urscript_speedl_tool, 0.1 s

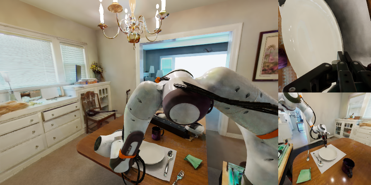R -14 592 638, 57 69 45, -52 72 -45, 4. Camera 627, 0 21 98, 100 1 0

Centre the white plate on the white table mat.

speedl(in_tool([0.003, -0.004, 0.000, 0.02, -0.02, -0.02]), a=5)
rq_move(255)
